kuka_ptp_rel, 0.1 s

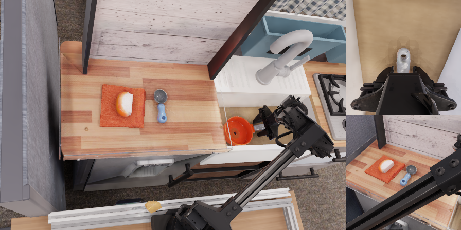R joints -48 57 -16 0 51 32, 281 -316 -77, -1 2 -100, -99 -16 0, 30. Camera -7 250 700, 36 -33 -87, -10 -94 31

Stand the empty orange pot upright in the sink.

PTP_REL {A1 0.01, A2 -0.19, A3 0.00, A4 0.03, A5 0.26, A6 -0.01}
GRIP(31.9)
